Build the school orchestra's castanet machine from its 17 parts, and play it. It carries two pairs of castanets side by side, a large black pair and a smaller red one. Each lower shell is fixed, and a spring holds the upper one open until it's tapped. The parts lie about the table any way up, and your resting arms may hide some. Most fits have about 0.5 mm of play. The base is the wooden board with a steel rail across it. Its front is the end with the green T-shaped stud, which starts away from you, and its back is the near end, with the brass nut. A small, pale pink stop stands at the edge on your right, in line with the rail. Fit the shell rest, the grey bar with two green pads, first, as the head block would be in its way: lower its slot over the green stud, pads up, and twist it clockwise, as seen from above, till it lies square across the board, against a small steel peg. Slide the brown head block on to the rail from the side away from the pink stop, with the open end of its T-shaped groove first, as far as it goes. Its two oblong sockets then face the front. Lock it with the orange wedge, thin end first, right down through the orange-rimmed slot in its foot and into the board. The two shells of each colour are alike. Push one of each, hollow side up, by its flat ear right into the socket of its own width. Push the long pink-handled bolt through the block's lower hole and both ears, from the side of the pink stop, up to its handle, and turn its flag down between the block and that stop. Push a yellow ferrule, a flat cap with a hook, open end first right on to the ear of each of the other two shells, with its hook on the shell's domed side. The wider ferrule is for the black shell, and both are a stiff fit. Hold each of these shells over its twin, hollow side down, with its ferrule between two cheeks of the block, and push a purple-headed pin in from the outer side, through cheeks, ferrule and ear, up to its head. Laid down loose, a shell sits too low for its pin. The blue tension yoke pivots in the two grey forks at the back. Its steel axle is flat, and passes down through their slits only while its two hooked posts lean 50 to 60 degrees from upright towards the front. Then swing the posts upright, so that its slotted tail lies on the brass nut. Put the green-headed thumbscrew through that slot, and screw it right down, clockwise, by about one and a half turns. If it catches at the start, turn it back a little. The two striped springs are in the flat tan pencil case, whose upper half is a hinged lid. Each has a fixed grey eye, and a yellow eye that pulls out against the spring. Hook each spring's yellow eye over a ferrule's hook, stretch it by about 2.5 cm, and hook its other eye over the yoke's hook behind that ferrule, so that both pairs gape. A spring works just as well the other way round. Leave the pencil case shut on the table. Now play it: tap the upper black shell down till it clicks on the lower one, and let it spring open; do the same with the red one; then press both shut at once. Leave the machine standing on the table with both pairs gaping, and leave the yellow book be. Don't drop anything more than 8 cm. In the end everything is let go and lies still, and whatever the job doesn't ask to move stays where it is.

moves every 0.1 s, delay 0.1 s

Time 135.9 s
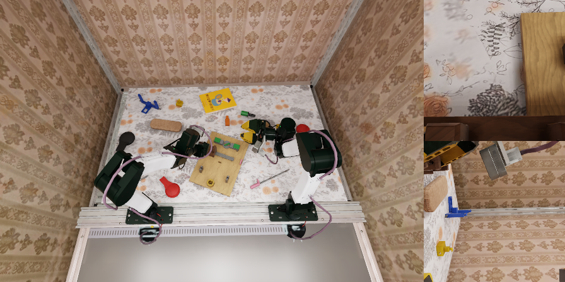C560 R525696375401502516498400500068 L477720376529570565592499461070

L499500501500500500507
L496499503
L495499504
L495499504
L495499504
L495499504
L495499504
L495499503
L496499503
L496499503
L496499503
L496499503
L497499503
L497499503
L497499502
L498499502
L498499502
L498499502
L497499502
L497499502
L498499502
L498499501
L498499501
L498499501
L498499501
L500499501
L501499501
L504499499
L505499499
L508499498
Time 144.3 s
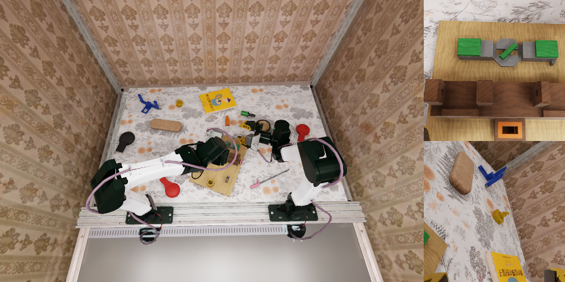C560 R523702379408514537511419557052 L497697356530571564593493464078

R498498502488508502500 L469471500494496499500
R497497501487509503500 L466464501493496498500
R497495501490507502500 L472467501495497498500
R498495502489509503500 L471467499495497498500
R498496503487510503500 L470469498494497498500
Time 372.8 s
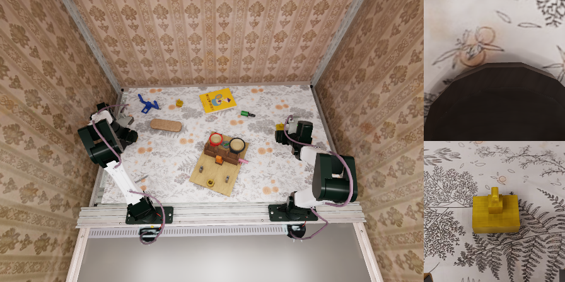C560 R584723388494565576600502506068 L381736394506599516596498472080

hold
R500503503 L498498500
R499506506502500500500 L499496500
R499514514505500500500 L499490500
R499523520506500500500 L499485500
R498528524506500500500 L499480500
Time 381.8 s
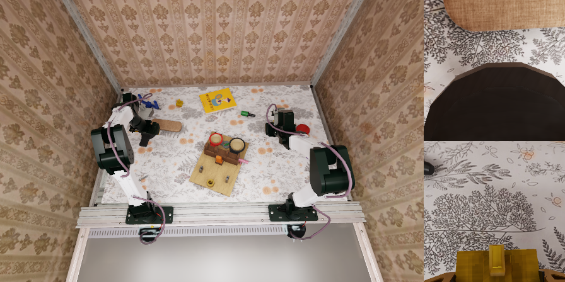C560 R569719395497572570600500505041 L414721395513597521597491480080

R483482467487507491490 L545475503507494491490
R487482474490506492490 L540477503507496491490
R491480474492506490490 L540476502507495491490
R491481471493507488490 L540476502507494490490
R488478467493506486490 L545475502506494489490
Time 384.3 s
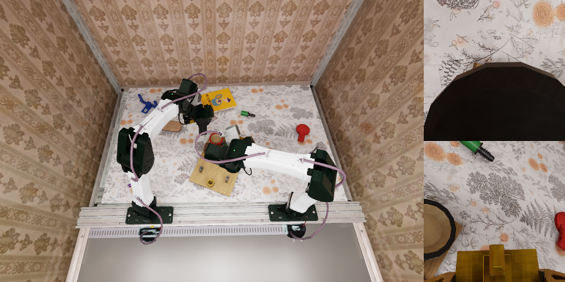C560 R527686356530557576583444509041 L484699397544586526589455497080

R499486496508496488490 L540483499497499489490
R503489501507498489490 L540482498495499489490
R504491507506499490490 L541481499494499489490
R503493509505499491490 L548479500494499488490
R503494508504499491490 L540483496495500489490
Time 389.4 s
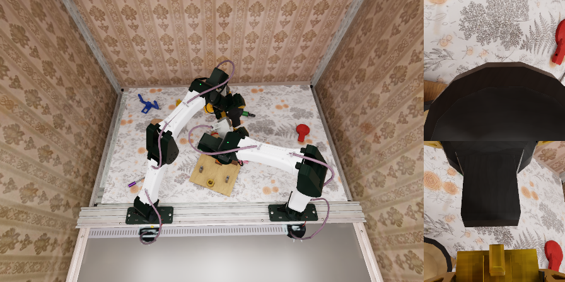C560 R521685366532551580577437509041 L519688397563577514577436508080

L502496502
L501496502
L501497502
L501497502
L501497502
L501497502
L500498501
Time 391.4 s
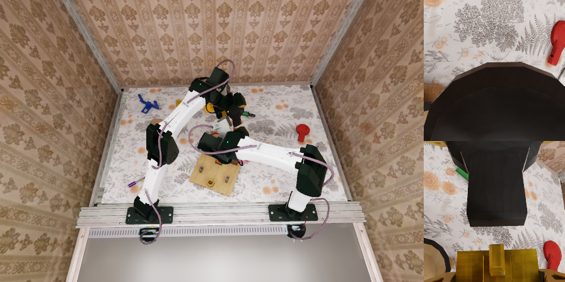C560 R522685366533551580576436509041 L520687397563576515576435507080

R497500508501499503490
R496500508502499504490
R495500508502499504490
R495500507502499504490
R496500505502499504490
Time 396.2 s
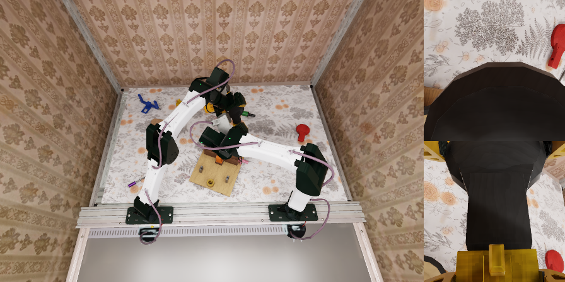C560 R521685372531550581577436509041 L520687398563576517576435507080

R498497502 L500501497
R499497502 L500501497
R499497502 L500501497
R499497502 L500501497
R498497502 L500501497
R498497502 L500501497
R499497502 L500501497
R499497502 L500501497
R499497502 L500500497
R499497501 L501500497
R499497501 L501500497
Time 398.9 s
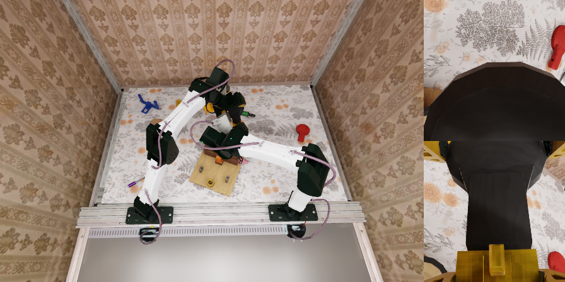C560 R521686372530550581577438510041 L520687398563576517576435508080

R498495500 L501500498
R498495500 L501500497
R499495500 L501500497
R498495500 L501500498
R499495500 L501500498
R499495500 L501500498
R499495501 L501500498
R499496501 L501501498
R499496501 L501501498
R499496500 L501501498
R499496500 L501501498
R499496501 L501501498
R499496501 L501501498
R499496501 L501501498
R499496500 L501501498
R499495501 L501501498
R500495502 L501501498
R501494503 L501501498
R500494503 L501501498
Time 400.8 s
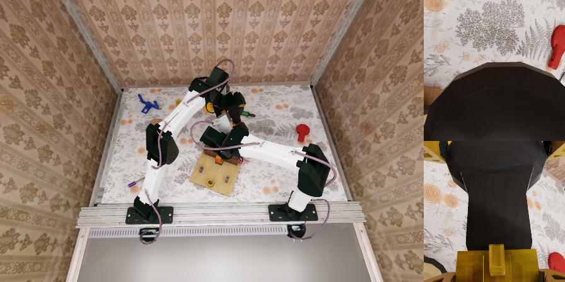C560 R521685372530550581577438510041 L519687398563576517576435508080

R499494502 L501501498
R499494502 L501501498
R499494502 L501501498
R499494502 L501501498
R499494502 L501501499
R499494502 L501501499
R499494502
R499495502 L501501499
R499495502
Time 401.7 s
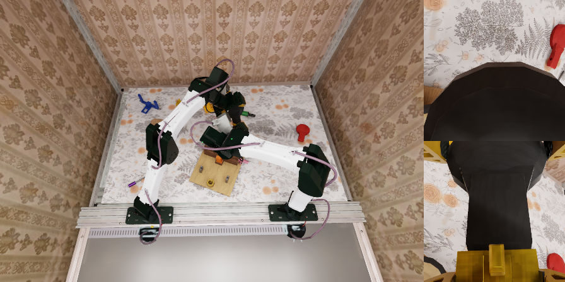C560 R521685372529550582577437511041 L519687398563576516576435508080

R499495502 L501501499
R499495502 L501501499
R499495502 L501501499
R499495502 L501501499
R499495502 L501501499
R499496502
R499496502 L501501499
R499496502 L501501499
R499496502 L501501499
R499495502 L501502499
R499493502 L501501499
R499494502 L501502499
R500497500 L500502502
R500497500 L499501506503499501490
R499498500 L499501508504498501490
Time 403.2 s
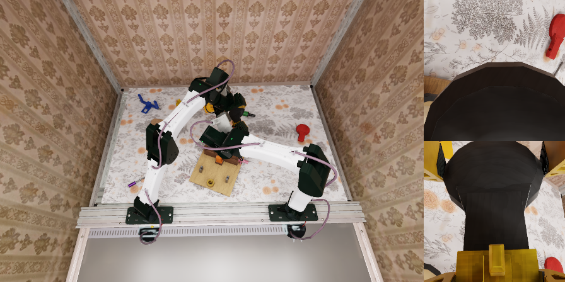C560 R521684372529548583577437509041 L520687396564575512575435509080

R499498499 L499501508504498501490
R499498499 L499501508504498501490
R499498500 L499501508504498501490
R499498500 L499501508504498501490
R499498499 L499501508504498501490
R499498499 L499502508504498501490
R499498500 L499501508504498501490
L499502508503498501490
L499503507503498501490
L498503507503498502490
L499503507503498502490
R499500501 L499503507503498502490
R499501503 L499503507503498502490
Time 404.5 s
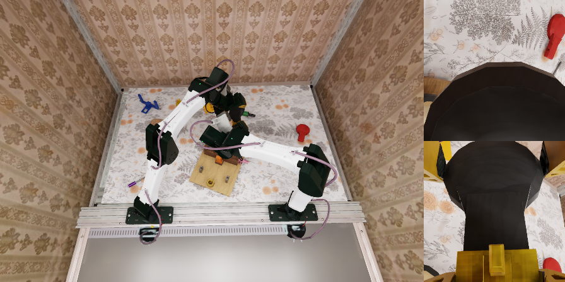C560 R521683373530547583577436509041 L520686396565575513575434508080

R499501505 L499504507503498502490
R499502507 L499504507503498502490
R499503508 L498505506502498502490
R498503509 L497505505502498502490
R497504509 L497506504
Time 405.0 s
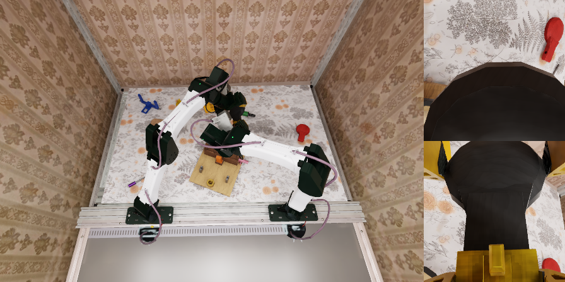C560 R521683374530548582576436510041 L521686397565574515574433507080

R497504510 L497507502
R496505510 L496508501499499503490
R496506511 L496509500498499503490
R496506511499501502490 L496509498498499503490
R496507512 L496509498498500503490
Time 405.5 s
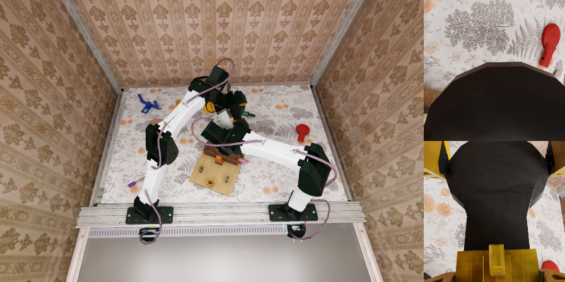C560 R522683375530548582576436510041 L521685398565574517574433506080

R496507513 L496510497497500503490
R495507512 L496510496496500503490
R495508512 L495510495496500503490
R495508511 L495511494495500503490
R495507510 L496511493495501503490
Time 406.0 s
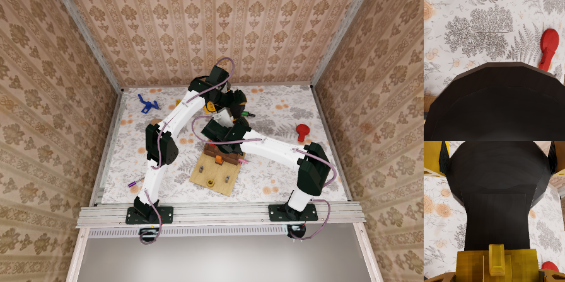C560 R522683377530549582576436511041 L521684399565573519574433505080

R495507509 L496511493495501503490
R495508509 L496511493495501503490
R495508509 L496511493495501503490
R495508509 L496511493495501503490
R495508509 L496511493495501503490
R495508509 L496511493495501503490
R496507508 L497510493495501502490
R498506506 L500509491495502502490
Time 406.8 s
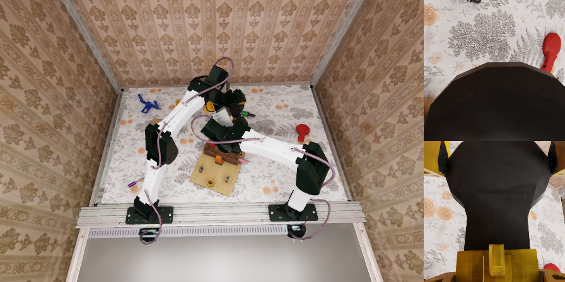C560 R521683378530549582576436510041 L520685401564574521575434505080

R499505503 L502508489494502501490
R500504502 L502508488494502500490
R500504502 L502508488494502500490
R500504502 L503508489494502500490
R501502501 L503506489494502500490
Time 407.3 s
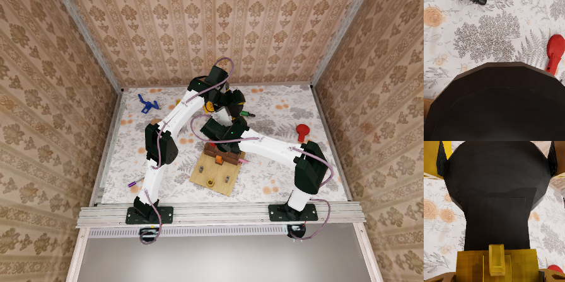C560 R521684379529549582577437510041 L519686401563575521575435505080

R501502501 L503505489494502500490
R501502501 L503505489495502500490
R501502501 L503505489495502500490
R501502500 L503505489494502500490
R501502500 L503505489494502500490
R501502500 L503505489495502500490
R501502501 L503505489495502500490
R501502500 L503505489494502500490
L503505489494502500490
R501502501 L503505489495502500490
R501502502501500501490 L503505489495502500490
R501502503503500501490 L503505489494502500490
R501502504504500501490 L503505489494502500490
R502502504505500501490 L504505488494502500490
R503502503505500501490 L505505487494503499490
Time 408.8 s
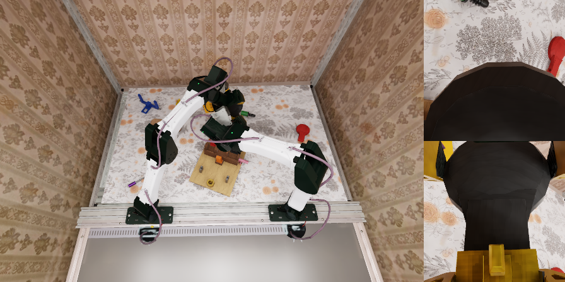C560 R520684380529548583577437510041 L518686401563575522576435506080

R503501501503500500490 L506504487494503499490
R504501498 L506504488495503499490
R505501496 L506503488495503499490
R505501496 L506504488495503499490
R504501496 L506504488495503499490
R504501496 L506504488495503499490
R505501496 L506504488495503499490
R505501496 L506504488495503499490
R504501496 L506504489495503499490
R504501496 L506503489495503499490
R505501496 L506503489495503499490
R505501496 L506503489495503499490
R505501496 L506503489495503499490
R504501496 L506503489495503499490
R502501498500500499490 L506503489495503499490
R502501498 L506503489495503499490
R502501498 L506503489495503499490
R502501498 L506503489495503499490
R502501498 L506503489495503499490
R502501498 L506503489495503499490
R502501498 L506503489495503499490
R502501498 L506503489495503499490
R502501498 L506503489495503499490
R502501498 L506503489495503499490
R502501498 L506503489495503499490
R502501498 L506503489495503499490
R502501498 L506503489495503499490
R502501498 L506503489495503499490
R502501498500500499540 L504502492497502499490
R502501498500500499540 L503501495498501499490
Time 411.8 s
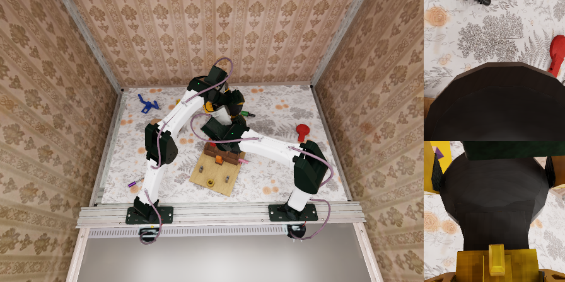C560 R520684382528546584579439507044 L518686401562575521576435506080

R503501497500500499538 L503501496
R503505494498499497507 L498497509503498500490
R503505494497499497500 L496496512505497500490
R503505494497499497500 L496496513505497500490
R503505494497499497500 L497496513505497500490
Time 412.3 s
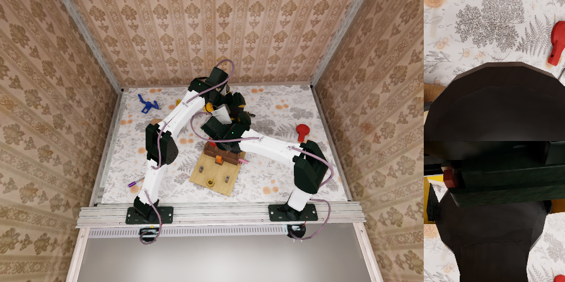C560 R519684382528545585580440505085 L519687397563576516576435507080

R503505494497499497500 L496497512505497500490
R503505494497499497500 L496496512505497500490
R503505494497499497500 L496497512505497500490
R503505494497499497500 L496497512505497500490
R503505494497499497500 L496497512505497500490
R503505494497499497500 L496497512505497500490
R503505494497499497500 L496497512505497500490
R503505494497499497500 L496497512505497500490
R503505494497499497500 L496497512505497501490
R503505494497499497500 L496497512505497501490
R503505494497499497500 L496496512505497500490
R503505494497499497500 L496496513505497500490
R503505494497499497500 L496497512505497501490
R503505494497499497500 L496496512505497500490
R503505494497499497500 L496497513505497500490
R503505494497499497500 L496497512505497501490
R503505493497499497500 L496497513505497501490
R503505492497499497500 L496496513505497500490
R503505488498499497500 L496496515505497500490
R503504485498499497500 L496496516506496500490
R503504481497499497500 L496496519506496500490
R505504478497499496500 L496495522507496500490
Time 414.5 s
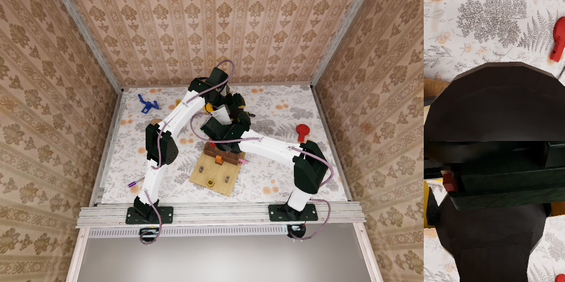C560 R519684382528545585580441505085 L519687396563577513576436508080

R506504474497498496500 L495494525508495500490
R507504471496498495500 L495493530509495499490
R510504466495498494500 L494494535510494499490
R511505462495499493500 L493496538510494499490
R512506459495499492500 L493498539509494499490
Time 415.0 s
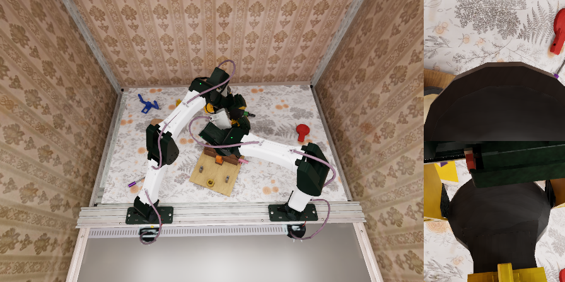C560 R518683376526544586582443504085 L520686394563577511577436508080

R514507460495499492500 L492499540509494499490
R516506464495500491500 L491499539509493499490
R518505468495500491500 L491498537509493500490
R518505472496500491500 L491497537510493499490
R516503475496500491500 L491497538510493499490
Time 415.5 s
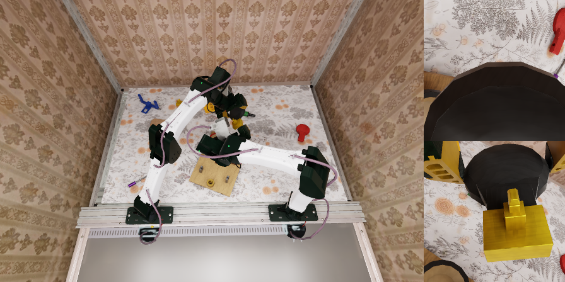C560 R517683366525545586583444505085 L521687395563577510577436507080

R516502477496500491500 L490499537509493500490
R516502478496499491500 L490499538510493499490
R515501482496499491500 L490499538510493499490
R514500482497499491500 L489499537509493499490
R514500481497499491500 L489499538509493499490
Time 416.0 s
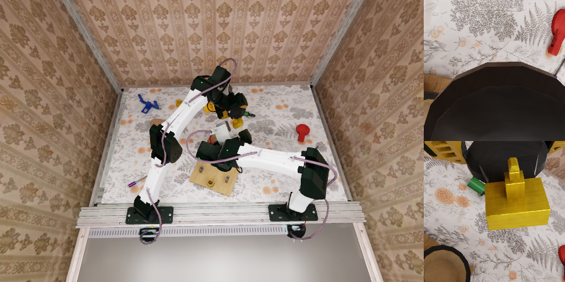C560 R518684362526546585583444504085 L521686396563577510577436507080

R513500482497498491500 L489499538510493500490
R513500485497498491500 L489499538510493500490
R514500488497498491500 L488498538510493500490
R514499489497499491500 L488498538510493499490
R514499489497498490500 L488498538510492499490
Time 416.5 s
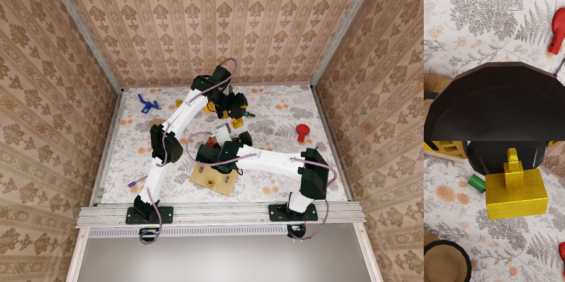C560 R518684360526546585583445504085 L522687396563577510577436506080

R513500489496498490500 L488499537510492499490
R513500490496498490500 L488499538510492499490
R513500490496498490500 L488499538510492499490
R513500490496498490500 L488497538510492499490
R513500490496498490500 L488497538510492499490
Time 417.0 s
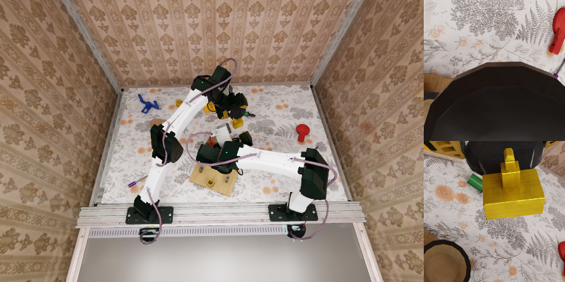C560 R518684360526546585583445504085 L521687396563577509577436507080

R513500490496498490500 L488497538510492499490
R512500490497498491500 L488497538510492499490
R510501492497498492500 L488497538510492499490
R509502494498499493500 L491497535510493499490
R508504496498500494500 L496497528509495499490
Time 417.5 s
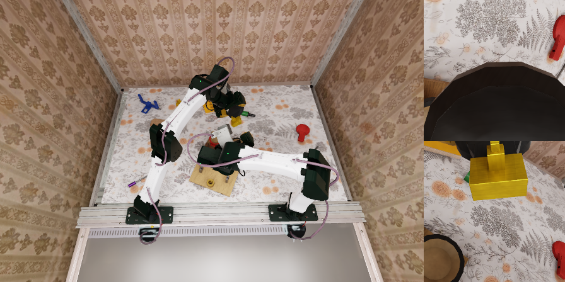C560 R520683358526546585582442506085 L519687399563577512577436508080

R507504496498500494500 L502497517508497499490
R506504497498500494500 L504496512507498499490
R506504497498500495500 L503496510506498499490
R505504497498500495500 L502497509505499500490
R505504497498500495500 L502497508505499500490
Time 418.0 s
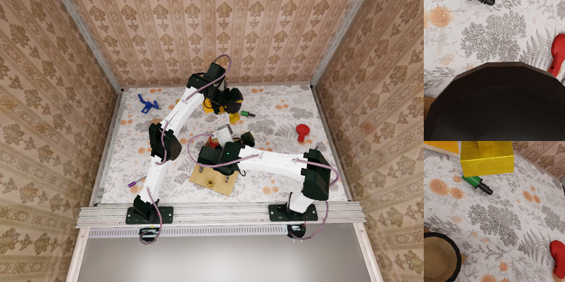C560 R520683358527546585581441506085 L517687404563576517576435508080

R505504497498500495500 L503497507505499500490
R505504497498500496500 L503498506505499500490
R505504497499500496500 L502498507504499500490
R505504497499500496500 L502498507504499500490
R505504497499500496500 L502498507504499501490
R505504497498500496500 L503498506504499500490
R505504497498500496500 L502499506504499501490
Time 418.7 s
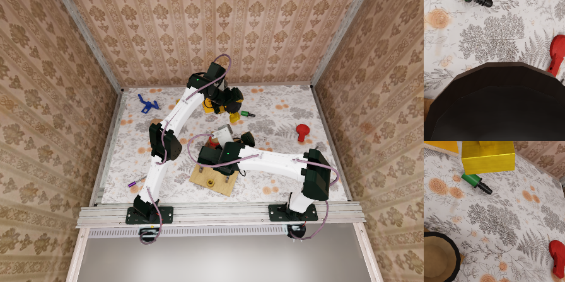C560 R520683358527546585581441506085 L518686404563575517575435508080

R504503498499500496500 L501500505503499501490
R504503498499500496500 L501500505504499501490
R504503498499500496500 L501500505504499501490
R504503498499500496500 L501500505504499501490
R503503498499500497500 L500500505503499501490
R503503498499500497500 L500500505503499501490
R503503498499500497500 L501500504503499501490
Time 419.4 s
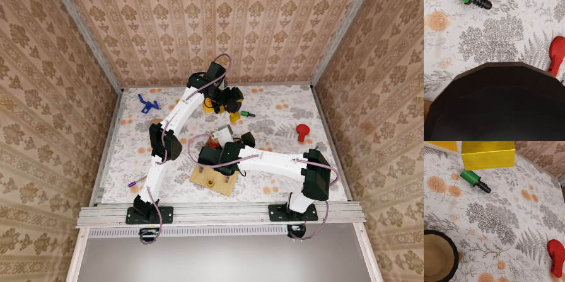C560 R521683358528546584580440506085 L518686404563575518576435508080

R503503499499500497500 L501500504503499501490
R503503499499500497500 L501500504503499501490
R502503499 L501500504503499500490
R502503499 L501500504
R502503499 L501499504
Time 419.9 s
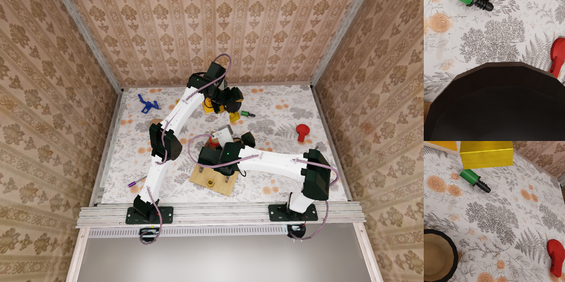C560 R521683358528546584580440506085 L517687405562576518576436508080

R502503499 L501495504503499500490
R502503499 L501494504504499499490
R502503499 L502494504504499499490
R501503499 L501494504504499499490
R500502500 L501492503504499499490
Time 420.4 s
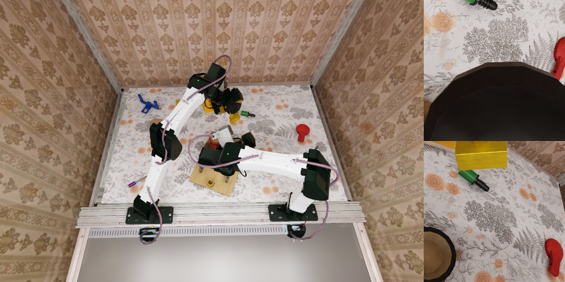C560 R521683357528546584579439507085 L517688405562576518576436508080

L501493503503499500490
L501492503504499499490
L501491503504499499490
L501492503503499500490
L501492503503499500490
L500494502
L499502500500500500490
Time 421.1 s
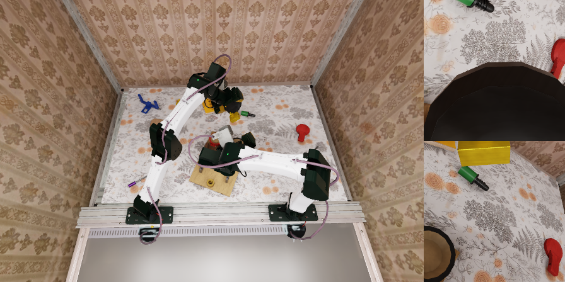C560 R521683357529546584579439507085 L518687405563576519576435508080

L499506498498500501490
L500502499
hold
hold
hold
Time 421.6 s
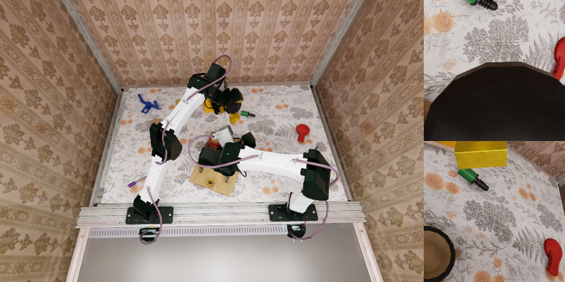C560 R521683357529546584579439507085 L517688405562576518576436508080

hold
hold
hold
hold
hold
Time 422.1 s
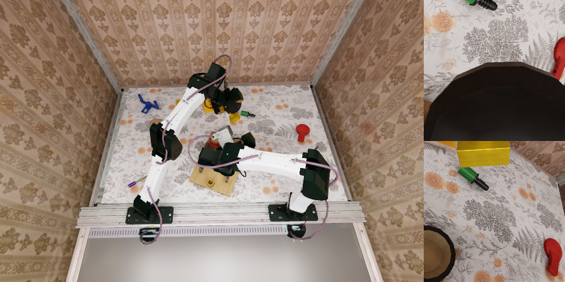C560 R521683357529546584578438507085 L517688405562576518576436508080

hold
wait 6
R505502499500502501460
R510504499500503503460
R523511497500508506477
R533516495501512509500
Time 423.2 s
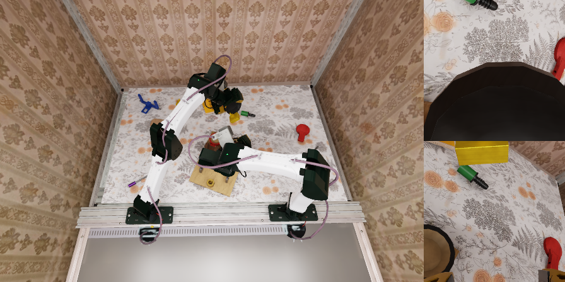C560 R522685357530546584578438506045 L517688405562576518576436508080

R542515495502516514500 L501500497502501501490
R546513494503517518500 L501501494503501502490
R538509494502515518500 L501501494503501503490
R536512492502515518500 L503497487508502506490
R535515492503515519500 L505488483513504507490
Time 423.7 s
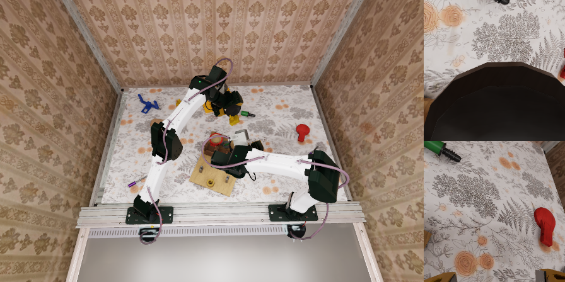C560 R537691356540547579583444491043 L517693404560579515578438510080

R532516493502514517500 L503487482514504507490
R533516493503515519500 L503480482518504508490
R532517494505515520500 L501477484521504509490
R529517494505514519500 L499477487521503508490
R529517495505514519500 L500479486522503509490
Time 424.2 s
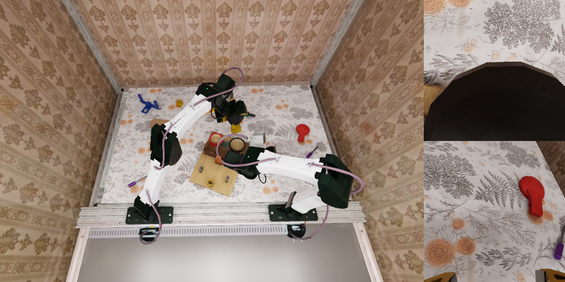C560 R552698353548549573585454475043 L520695395551584518586448499080

R529518496506515520500 L499482485522503510490
R527518496506513518500 L498483488521502509490
R527518495507513519500 L498483487522503510490
R528519496508513519500 L497482487523502510490
R525518497508513518500 L496481489522502509490
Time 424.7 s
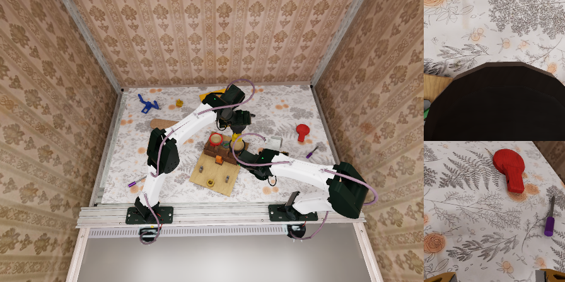C560 R567704351554552567584466458043 L523696386541587528591462485080

R526518498509513518500 L496481488522502509490
R526519499509512518500 L496481488523502509490
R524518499509511516500 L495481490522501508490
R524518501509510515500 L495482490521501507490
R524519503510509515500 L495482492521501507490
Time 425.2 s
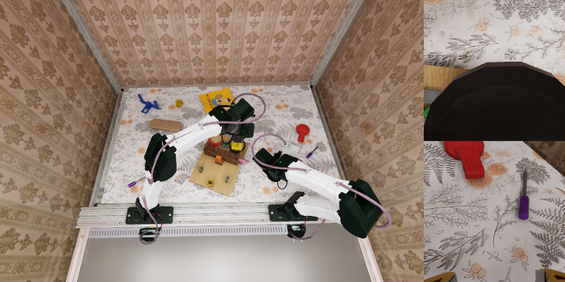C560 R582711348560554560577482439043 L525698377532586539594478473080

R522517503510508514500 L494482494520500506490
R520516508511506513500 L494485497517500506490
R519516515511504512500 L493488500514500505490
R513513516509502510500 L491487503511499503490
R508509523509497508500 L490492505508499503490
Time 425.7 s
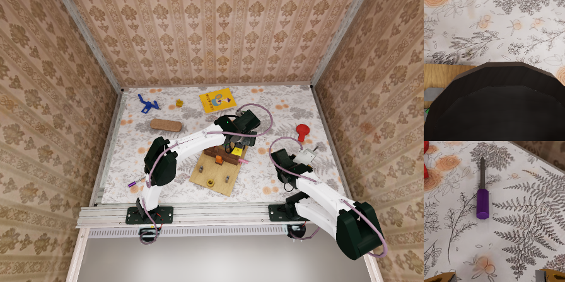C560 R596720344565556551565492425043 L526700372526584547594490466080

R503505528510495507500 L491495505505500503490
R503505527509495506500 L492497504504500503490
R500502526509494505500 L492502505503500504490
R497499525509493505500 L492507504501500505490
R496498523509494504500 L493510504500500505490
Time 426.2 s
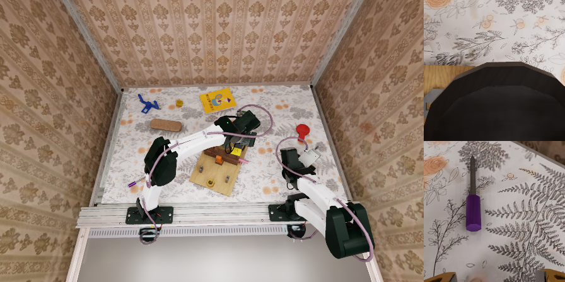C560 R601725348565558550564495423043 L526700372525584548593492464080

R495495520509494504500 L493512503499501506490
R494494517508495504500 L493512503499501506490
R495494514508496504500 L493510504499501505490
R495494513508496504500 L494506504499500504490
R495494513508496504500 L495504504499500503490
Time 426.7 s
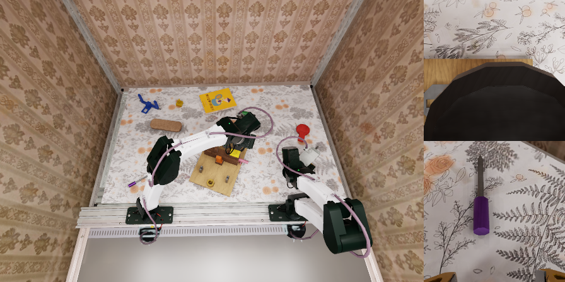C560 R601725350563558552566496425043 L525705372522587545593496463080

R495494512508496504500 L495504504499500503490
R495494512508496503500 L495503503
R495494512508497503500 L494502503
R495493512508497504500 L494500503
R495493512508497504500 L495499503
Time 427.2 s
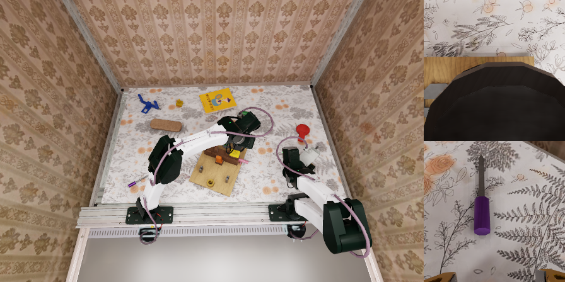C560 R602726350563558552566496425043 L525706373521588543593496462080

R495493512508497504500 L495499504
R495493512508497503500 L495499504
R495493512508497503500 L494499503
R495493512508497504500 L494500503
R495493512508497504500 L494500503
R495493512508497504500 L494500503
R495493512508497504500 L494500503
R495493512508497504500 L494500503
